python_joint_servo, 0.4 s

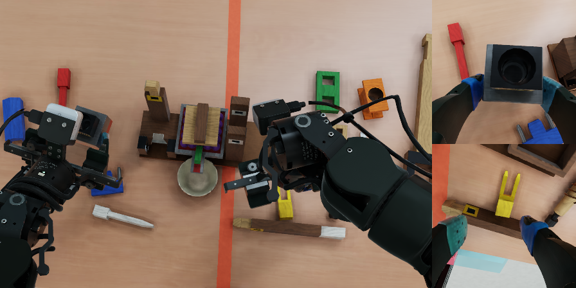R joints 36 24 -65 79 51 -31 -77, 234 -81 73, -6 2 -100, 29 -96 -3, 47. L joints 8 -26 8 74 -18 -14 10, 309 201 65, 76 -22 -61, -29 -96 -1, 48. Camera 44 4 914, 29 1 -96, 3 -100 0
right.servo_j([0.623, 0.411, -1.141, 1.385, 0.897, -0.545, -1.340])
right.gripper.move(0.047)
left.servo_j([0.136, -0.445, 0.134, 1.298, -0.319, -0.240, 0.181])
left.gripper.move(0.048)

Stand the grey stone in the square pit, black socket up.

right.servo_j([0.562, 0.533, -1.212, 1.672, 0.855, -0.460, -1.191])
right.gripper.move(0.049)
left.servo_j([0.206, -0.584, 0.204, 1.256, -0.223, -0.441, -0.097])
left.gripper.move(0.003)
